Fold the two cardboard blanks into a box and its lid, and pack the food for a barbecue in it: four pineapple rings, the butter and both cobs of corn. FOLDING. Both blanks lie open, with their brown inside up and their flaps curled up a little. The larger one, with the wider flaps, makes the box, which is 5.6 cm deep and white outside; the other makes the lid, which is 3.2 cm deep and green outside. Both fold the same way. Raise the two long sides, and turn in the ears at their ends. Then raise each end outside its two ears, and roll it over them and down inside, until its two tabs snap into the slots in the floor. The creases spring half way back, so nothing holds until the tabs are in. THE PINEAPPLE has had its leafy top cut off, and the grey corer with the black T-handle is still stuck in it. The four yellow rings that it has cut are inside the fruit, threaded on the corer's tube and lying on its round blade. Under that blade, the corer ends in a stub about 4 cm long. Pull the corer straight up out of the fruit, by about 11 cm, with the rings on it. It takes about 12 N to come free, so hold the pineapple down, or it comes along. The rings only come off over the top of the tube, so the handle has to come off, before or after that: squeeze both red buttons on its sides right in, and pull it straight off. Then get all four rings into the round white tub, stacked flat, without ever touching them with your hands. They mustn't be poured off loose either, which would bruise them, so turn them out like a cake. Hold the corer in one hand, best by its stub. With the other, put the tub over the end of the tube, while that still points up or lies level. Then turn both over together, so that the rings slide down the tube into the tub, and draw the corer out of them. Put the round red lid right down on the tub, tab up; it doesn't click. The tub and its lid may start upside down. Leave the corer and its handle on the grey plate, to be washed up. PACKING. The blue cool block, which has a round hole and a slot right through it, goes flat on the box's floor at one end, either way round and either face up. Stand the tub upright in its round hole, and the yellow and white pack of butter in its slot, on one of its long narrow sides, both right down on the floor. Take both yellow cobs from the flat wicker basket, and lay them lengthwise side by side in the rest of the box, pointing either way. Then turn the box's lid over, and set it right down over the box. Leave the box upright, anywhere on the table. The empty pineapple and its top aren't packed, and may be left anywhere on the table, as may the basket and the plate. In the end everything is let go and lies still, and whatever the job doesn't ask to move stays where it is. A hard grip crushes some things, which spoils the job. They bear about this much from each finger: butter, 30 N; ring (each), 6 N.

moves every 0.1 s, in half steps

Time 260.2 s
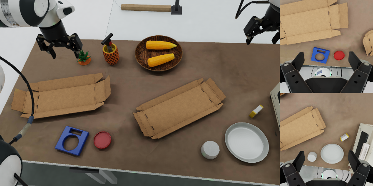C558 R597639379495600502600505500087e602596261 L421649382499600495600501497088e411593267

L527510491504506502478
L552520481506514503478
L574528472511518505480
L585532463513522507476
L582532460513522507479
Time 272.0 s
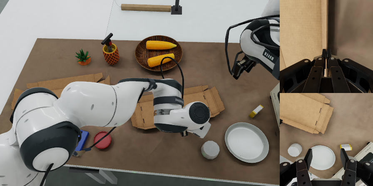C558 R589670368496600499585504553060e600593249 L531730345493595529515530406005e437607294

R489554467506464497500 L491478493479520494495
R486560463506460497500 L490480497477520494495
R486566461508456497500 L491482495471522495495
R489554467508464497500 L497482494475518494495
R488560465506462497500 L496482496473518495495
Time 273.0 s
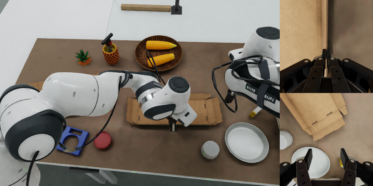C558 R582695358497600498552503585060e600593245 L523729343500600502497502400005e428606298

R489558467506462497500 L521498504
R488562465506456497500 L521508508
R491550473506464497500 L519510510
R491554471506462497500 L517520512
R489552475506462497500 L517528512
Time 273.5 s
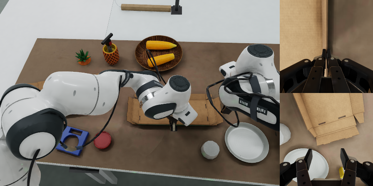C558 R579707352498600498532502595060e600593245 L524729343500600501496501400005e428607299

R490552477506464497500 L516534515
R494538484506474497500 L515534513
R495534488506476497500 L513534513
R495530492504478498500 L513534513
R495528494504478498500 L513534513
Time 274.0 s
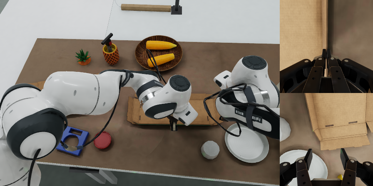C558 R578714349499600499517502598060e600593245 L524729343500600501496501400005e428607299

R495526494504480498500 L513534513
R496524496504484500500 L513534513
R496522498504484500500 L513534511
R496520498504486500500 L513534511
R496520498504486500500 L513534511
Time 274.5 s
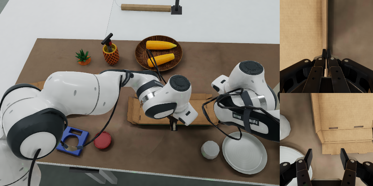C558 R577718347499600498510502600060e599593246 L524729343500600501496501400005e428607299

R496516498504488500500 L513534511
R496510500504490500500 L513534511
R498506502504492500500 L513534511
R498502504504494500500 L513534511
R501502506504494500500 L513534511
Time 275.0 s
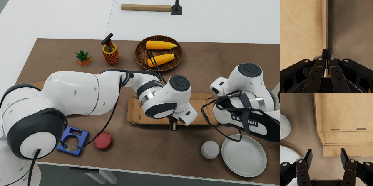C558 R576720346499600498507502600060e599593247 L524729343500600501496501400005e428607299

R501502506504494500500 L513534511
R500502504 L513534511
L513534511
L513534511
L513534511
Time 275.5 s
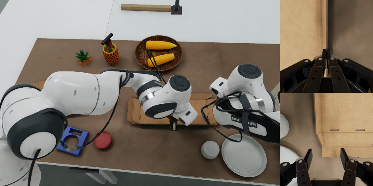C558 R576720347499600500504500600060e599593247 L524729343500600501496501400005e428607299

L513534511
L513534511
R498520504 L514534515494500499495
R495542507 L514534519490500499495
R493562509 L512534523486500499495
R491574509 L513534525482500500495
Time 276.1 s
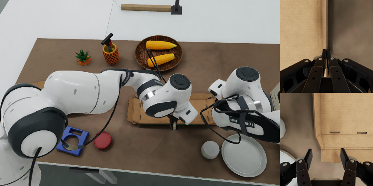C558 R576725348499600501503499600060e599593250 L524729344500600500496500400005e428608300

R500500500500500500500 L500500500500500500496
R500500500
R500484502 L498498496
R500486500
R500488500
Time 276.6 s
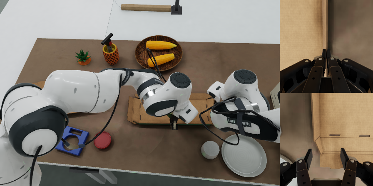C558 R576728348499600501503499600060e598594253 L524728344499600499496499400005e428608301

R502488500
R502488500
R500488500
R502490498
R502492498
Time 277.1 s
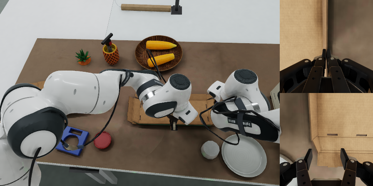C558 R576727348499600501503499600060e598594252 L524728343500600500496500400005e428607300

R502496496
R501498494 L500498504
R501500494 L501498506
R501502494 L501498506
R502500496 L501498506
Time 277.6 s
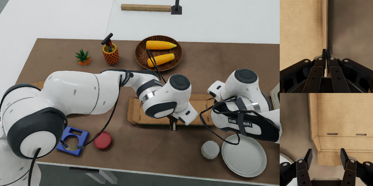C558 R576726348499600501503499600060e599593252 L524728343500600500495500400005e428607299

L501498506
L501498506
L502498504
L502498504
L502498504
L502498504
L502498504
hold
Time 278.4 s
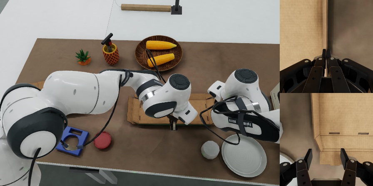C558 R576726348499600501503499600060e599593252 L524728344500600500497500400005e428607300

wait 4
L502500500490502501496
L502498502482502502496
L502498504472502503496
L502502502464502502496
L502514502470502499496
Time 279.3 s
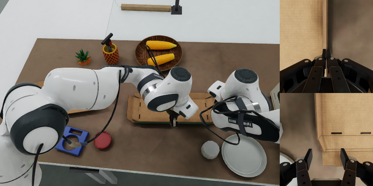C558 R576726348499600501503499600060e599593252 L524726345498600494497494400005e428609302

L504522500476502498496
L504526498482502498496
L503526494486502499496
L500500500500500500496
L500500500
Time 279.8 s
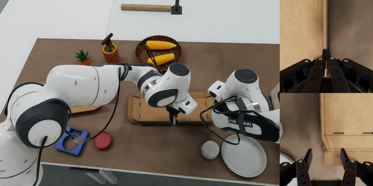C558 R576726348499600501503499600060e599593252 L524728347498599489497489401004e428612306

hold
hold
R497506506500498500512 L500504502
R493510511500498500512 L500506502
R493510513500498500512 L500506502
R492514517498498500489 L500508502
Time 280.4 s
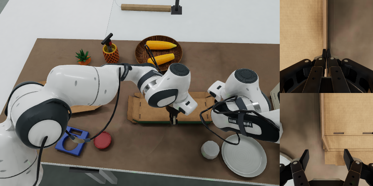C558 R576726348499600501504499600072e599594252 L524728347498599489497489401004e428612305

R490518521498500500488 L500512504
R488520523498500500488 L498512504
R488518525 L499516506
R488514525 L499520506
R488512523 L499522506
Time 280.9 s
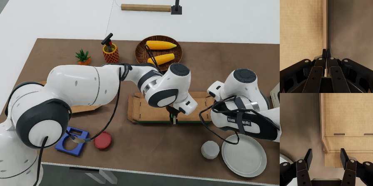C558 R576727348499600500504500600060e598594253 L524728347498599489497489401004e428612305

R490510521 L499526508
R490510521 L499526506
R492508519 L499526506
R493508515 L499526506
R497506508 L498526504
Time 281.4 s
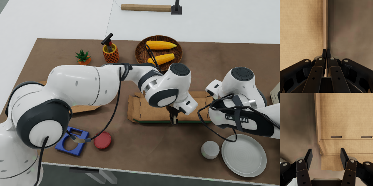C558 R575729350499600499504501600060e598594256 L525728347498599490497489401004e429612305

R498502504 L498526504
L496526504
L496526504
L498526504
R502498498 L498526504
R502498498 L496526504
R502498496 L496526504
R502498496 L496526504
R502498496 L498526504
R502498496 L496526504
R502498496 L496526504
R502498496 L498526504
R502498496 L498526504
R502498496 L496526504
R502498496 L496526504
